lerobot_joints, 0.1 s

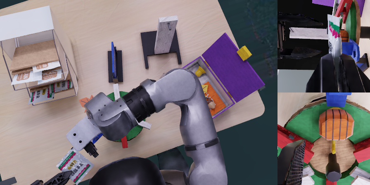R joints -110 -25 72 -17 54 81 48, 197 25 160, -4 8 -100, 94 35 -1, 48. L joints 29 66 17 -8 83 -71 60, 112 148 146, 27 -96 -6, -7 4 -100, 2. Camera 93 -26 968, 19 -7 -98, -34 -94 0
{"right_j1.pos": -110.0, "right_j2.pos": -25.1, "right_j3.pos": 71.8, "right_j4.pos": -16.7, "right_j5.pos": 53.5, "right_j6.pos": 80.9, "right_j7.pos": 48.0, "right_grip.pos": 59, "left_j1.pos": 29.2, "left_j2.pos": 65.7, "left_j3.pos": 17.0, "left_j4.pos": -7.9, "left_j5.pos": 83.2, "left_j6.pos": -71.3, "left_j7.pos": 60.4, "left_grip.pos": 2}

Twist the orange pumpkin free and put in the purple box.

{"right_j1.pos": -105.8, "right_j2.pos": -22.1, "right_j3.pos": 73.2, "right_j4.pos": -15.3, "right_j5.pos": 52.5, "right_j6.pos": 81.4, "right_j7.pos": 44.1, "right_grip.pos": 59, "left_j1.pos": 29.2, "left_j2.pos": 65.7, "left_j3.pos": 17.0, "left_j4.pos": -7.9, "left_j5.pos": 83.2, "left_j6.pos": -71.3, "left_j7.pos": 60.4, "left_grip.pos": 0}
